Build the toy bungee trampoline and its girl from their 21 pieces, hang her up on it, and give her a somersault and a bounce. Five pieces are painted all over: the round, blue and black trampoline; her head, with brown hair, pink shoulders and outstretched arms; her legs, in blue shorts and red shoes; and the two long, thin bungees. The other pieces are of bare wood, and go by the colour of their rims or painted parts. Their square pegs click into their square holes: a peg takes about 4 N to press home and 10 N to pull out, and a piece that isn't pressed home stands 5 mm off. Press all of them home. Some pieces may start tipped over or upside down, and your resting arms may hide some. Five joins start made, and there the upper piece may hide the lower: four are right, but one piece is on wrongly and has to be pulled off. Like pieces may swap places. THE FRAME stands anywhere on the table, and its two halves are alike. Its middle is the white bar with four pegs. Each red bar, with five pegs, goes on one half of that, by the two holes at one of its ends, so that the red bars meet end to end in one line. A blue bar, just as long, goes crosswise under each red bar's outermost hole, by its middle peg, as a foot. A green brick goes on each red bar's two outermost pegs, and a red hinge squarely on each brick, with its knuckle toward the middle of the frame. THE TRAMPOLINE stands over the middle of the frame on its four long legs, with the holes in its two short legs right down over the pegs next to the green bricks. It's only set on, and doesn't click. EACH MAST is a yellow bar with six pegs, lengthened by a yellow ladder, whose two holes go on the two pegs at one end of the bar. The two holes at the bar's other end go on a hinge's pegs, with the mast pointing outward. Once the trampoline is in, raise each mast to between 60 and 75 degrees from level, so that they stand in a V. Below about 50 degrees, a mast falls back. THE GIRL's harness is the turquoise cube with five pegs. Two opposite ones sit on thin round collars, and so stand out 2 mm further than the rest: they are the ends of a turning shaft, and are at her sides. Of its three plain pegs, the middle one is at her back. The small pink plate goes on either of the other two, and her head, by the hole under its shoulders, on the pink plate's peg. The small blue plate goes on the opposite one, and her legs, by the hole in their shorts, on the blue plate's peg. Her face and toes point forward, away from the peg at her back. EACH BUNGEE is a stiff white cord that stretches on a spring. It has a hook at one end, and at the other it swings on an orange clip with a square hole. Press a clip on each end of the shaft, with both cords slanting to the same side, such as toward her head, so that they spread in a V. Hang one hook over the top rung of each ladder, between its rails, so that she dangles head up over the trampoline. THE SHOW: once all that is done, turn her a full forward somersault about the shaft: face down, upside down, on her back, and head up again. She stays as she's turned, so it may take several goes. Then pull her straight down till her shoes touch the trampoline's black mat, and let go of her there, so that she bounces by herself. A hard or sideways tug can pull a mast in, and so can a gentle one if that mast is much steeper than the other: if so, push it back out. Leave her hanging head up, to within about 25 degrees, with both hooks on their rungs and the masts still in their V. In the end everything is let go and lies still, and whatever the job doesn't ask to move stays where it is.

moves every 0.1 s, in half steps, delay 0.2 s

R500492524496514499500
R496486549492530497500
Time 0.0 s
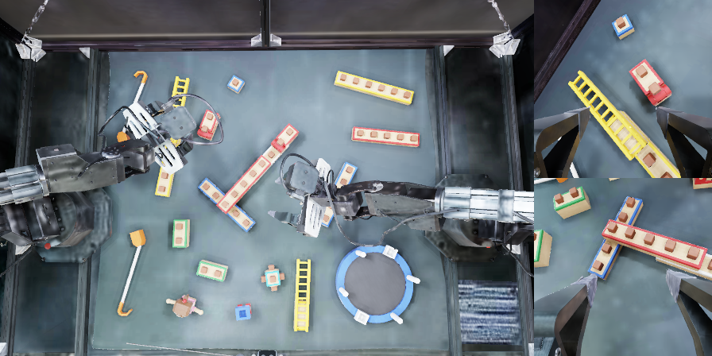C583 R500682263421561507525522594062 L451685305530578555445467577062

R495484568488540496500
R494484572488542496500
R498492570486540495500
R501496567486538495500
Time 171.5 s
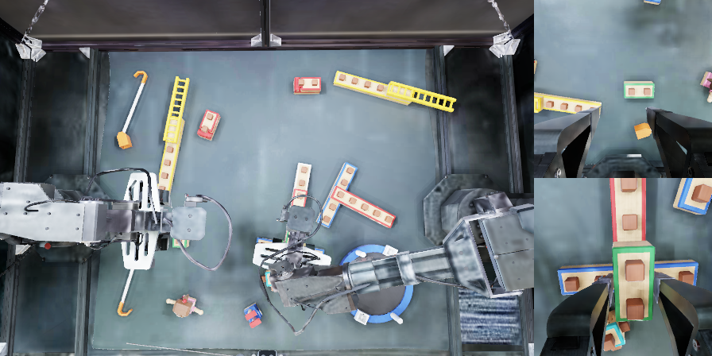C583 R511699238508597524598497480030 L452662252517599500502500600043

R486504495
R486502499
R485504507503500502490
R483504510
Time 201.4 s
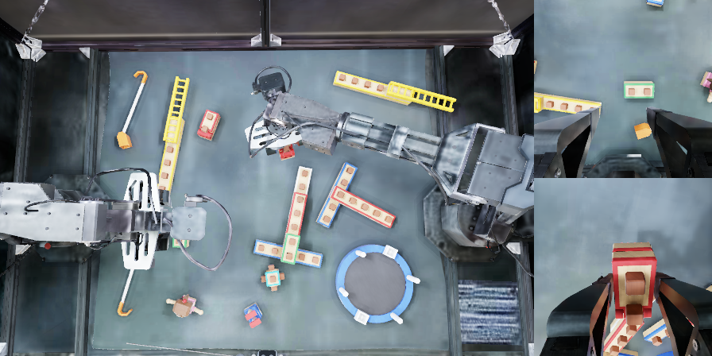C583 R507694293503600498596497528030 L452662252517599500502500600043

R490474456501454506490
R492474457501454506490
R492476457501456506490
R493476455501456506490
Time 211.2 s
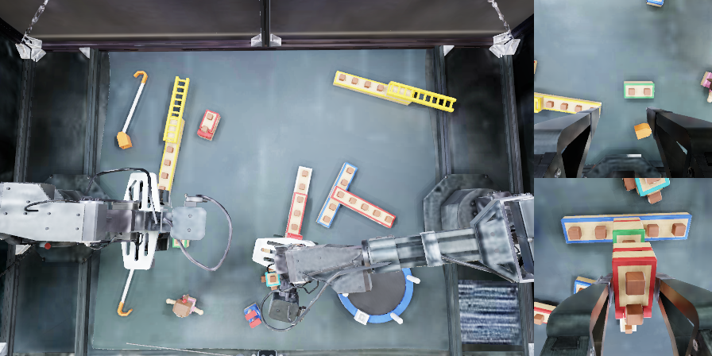C583 R510688235499600500403499523031 L452662252517599500502500600043

R504514501
R506516499
R506516499
R506518499
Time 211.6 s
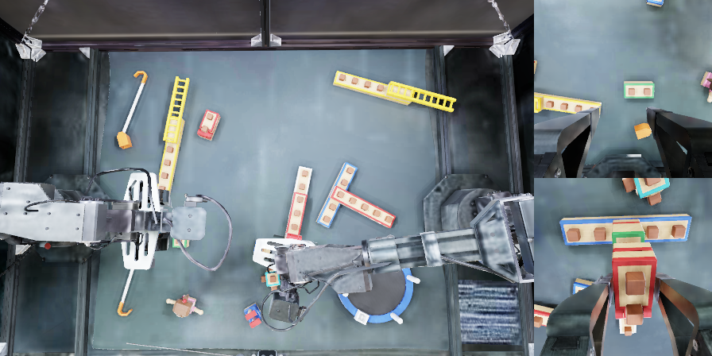C583 R510689235499600500403499523031 L452662252517599500502500600043

R506518499
R507520500
R507520500499500494490
R507520500
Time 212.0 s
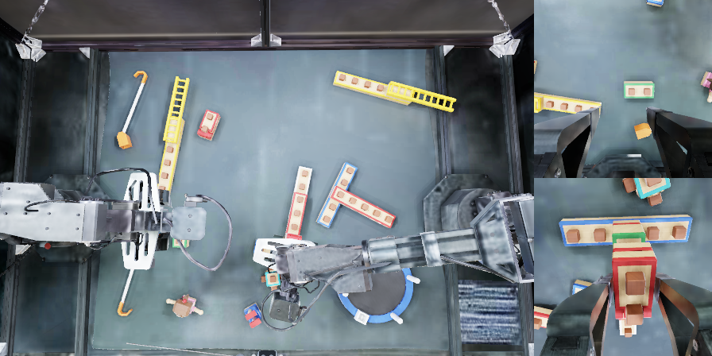C583 R510690235498600500403499523031 L452662252517599500502500600043

R507520500
R509524501499502494490
R508524503500502493490
R508524503500502493490
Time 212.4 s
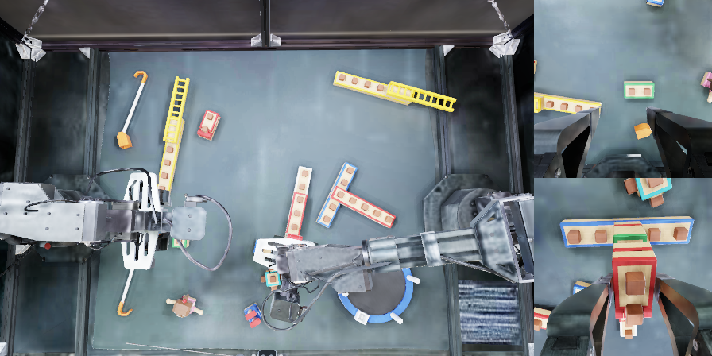C583 R510690235499600499403499523031 L452662252517599500502500600043

R508524503500500493490
R508524503
R506522505
R509522504
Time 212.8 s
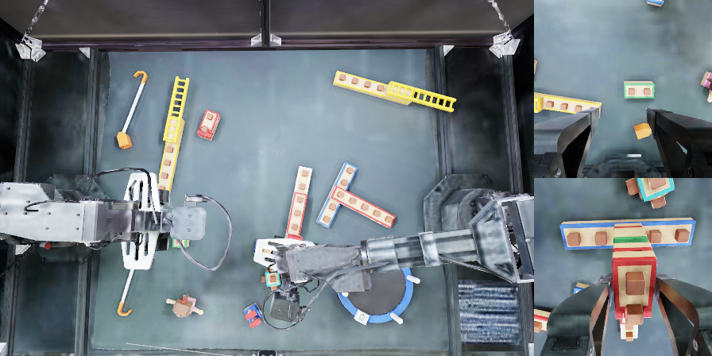C583 R510691234499600499403499522031 L452662252517599500502500600043

R506520505
R506520505
R506520505
R506520505
R506520505
R506518505
R500500500500500500490
R500500500
R499500502
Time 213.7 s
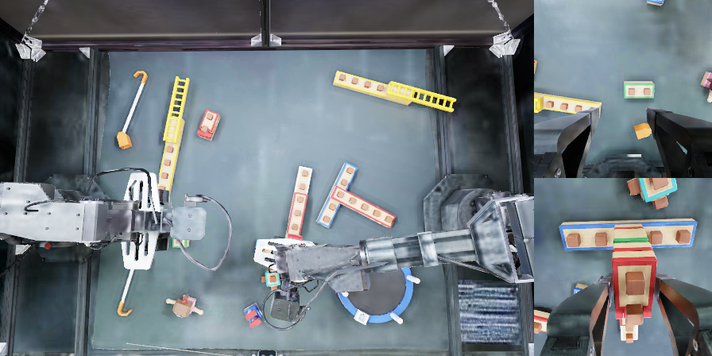C583 R510692234500600499402500522031 L452662252517599500502500600043

R500498503
R499496502
R499494502
R499492502
R499492502
R499496502501500498490
R502502501504500498490
R500504503
R499508502
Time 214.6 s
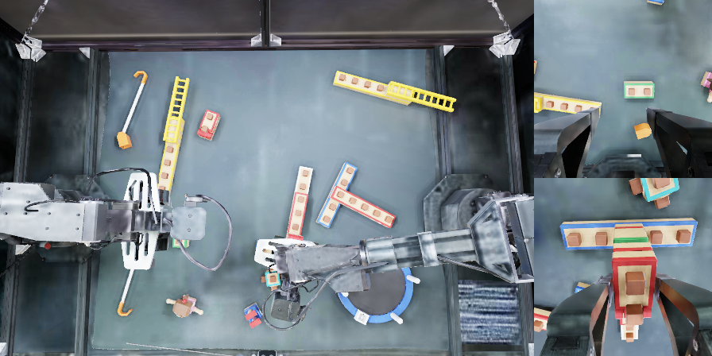C583 R511692234500600499402501522031 L452662252517599500502500600043

R502514501502502497490
R504518501
R503518502
R506520502501502496490
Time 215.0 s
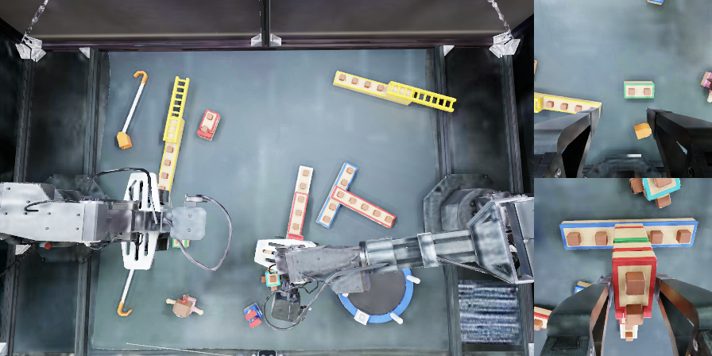C583 R511692235501600500402501521031 L452662252517599500502500600043

R509526501500502493490
R510528503500502493490
R510528503501502491490
R512526501501502491490
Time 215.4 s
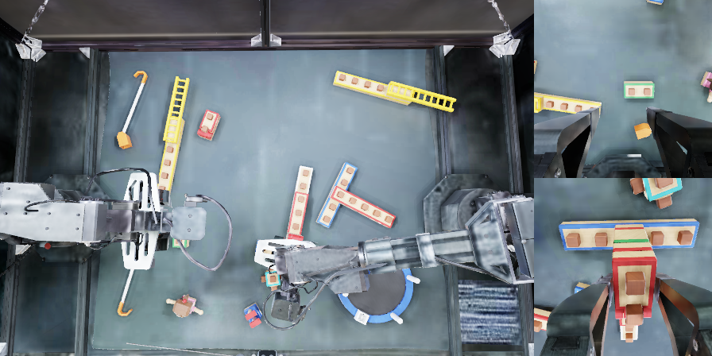C583 R511693234501600500402501521031 L452662252517599500502500600043

R513528502501502491490
R512528501500502493490
R512526501500502493490
R513526502501502491490
R513526502501502491490
R512526501500502493490
R512526501500502493490
R513526502501502491490
R513526502501502491490
R512526501500502493490
R512526501500502493490
R503506500501502498490
R493484500499502504490
R494488501
R496492499
R496492499
R496492499
R496492499
R496492499
R496492499
R494492501
R496492502
